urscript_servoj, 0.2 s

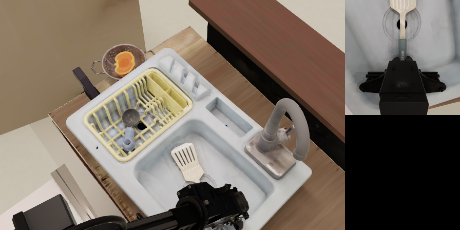R joints -11 -1 41 11 45 -94, 250 -39 43, 10 7 -99, 96 -27 8, 13. Camera 76 -118 746, 31 36 -88, 76 -65 0
servoj([-0.1929, -0.0111, 0.7107, 0.1907, 0.7786, -1.6336])
rq_move(197)

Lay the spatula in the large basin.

servoj([-0.1932, -0.0012, 0.7146, 0.1897, 0.7625, -1.6333])
rq_move(255)
